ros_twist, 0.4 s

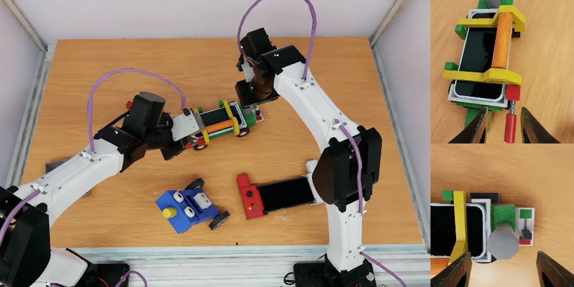R 454 -110 129, 26 11 -96, 33 -94 -2, 52. L 347 59 124, 38 -58 -72, -90 -41 -15, 27. Camera 0 -3 863, 40 -1 -92, -1 -100 1

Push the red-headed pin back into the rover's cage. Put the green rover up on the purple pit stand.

right_twist: {linear: {x: 0.000, y: -0.001, z: 0.000}, angular: {x: 0.01, y: -0.01, z: 0.00}}
right_gripper: {position: 0.052}
left_twist: {linear: {x: -0.019, y: 0.057, z: -0.061}, angular: {x: -0.41, y: 0.15, z: -0.10}}
left_gripper: {position: 0.026}
